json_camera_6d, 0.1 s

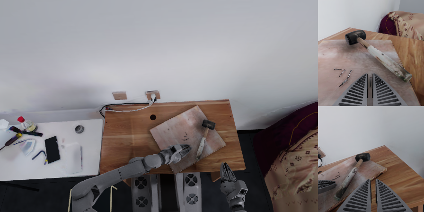R 377 341 1189, -3 -64 77, 96 21 21, 11. L 187 263 1299, 74 -12 67, 50 77 -41, 10. Camera 1302, -1 -47 -88
{"right": {"position": [0.377, 0.341, 1.189], "rotation": [0.293, -0.738, -0.608, 0.956, 0.207, 0.209], "gripper": 0.011}, "left": {"position": [0.187, 0.263, 1.299], "rotation": [0.461, -0.631, -0.624, 0.496, 0.766, -0.409], "gripper": 0.010}}

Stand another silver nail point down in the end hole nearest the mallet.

{"right": {"position": [0.377, 0.342, 1.189], "rotation": [0.293, -0.738, -0.608, 0.956, 0.208, 0.208], "gripper": 0.012}, "left": {"position": [0.188, 0.265, 1.300], "rotation": [0.461, -0.631, -0.624, 0.496, 0.766, -0.408], "gripper": 0.000}}
